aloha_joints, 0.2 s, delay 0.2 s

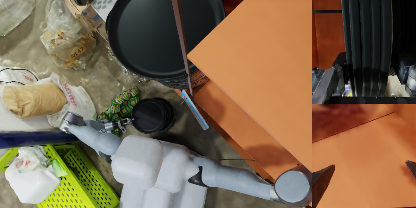R joints -74 -35 31 49 88 -26 -74, 543 -579 817, 70 37 -61, 48 -88 2, 101. L joints 20 -17 105 -78 50 3 -79, 187 285 220, 45 -87 -20, -9 18 -98, 49. Camera 149 -186 1667, 12 24 -96, 20 -96 -21
[0.354, -0.295, 1.836, -1.359, 0.877, 0.050, -1.372, 0.48, -1.284, -0.617, 0.536, 0.856, 1.533, -0.456, -1.295, 1.00]

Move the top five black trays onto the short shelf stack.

[0.357, -0.292, 1.833, -1.364, 0.880, 0.050, -1.380, 0.05, -1.284, -0.617, 0.536, 0.856, 1.533, -0.456, -1.295, 1.00]
